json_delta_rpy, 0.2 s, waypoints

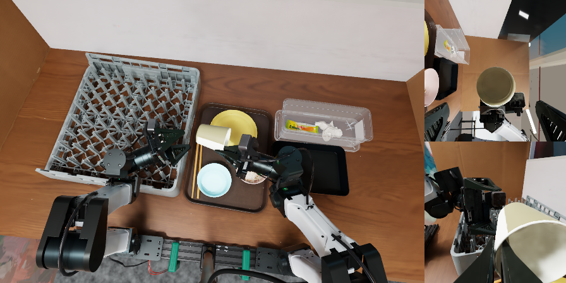R 275 -3 248, 24 97 -4, 97 -24 -2, 7. L 299 106 234, 47 -88 8, 4 12 99, 91. Camera 41 7 899, 37 2 -93, 10 -100 2

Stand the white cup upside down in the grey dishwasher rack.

{"right": {"position": {"x": 4.5, "y": -4.2, "z": 1.0}, "rotation": {"roll": 0.0, "pitch": 0.0, "yaw": -1.5}, "grip": 0.00}, "left": {"position": {"x": 0.9, "y": -1.8, "z": 2.6}, "rotation": {"roll": -0.2, "pitch": 0.0, "yaw": -0.7}}}
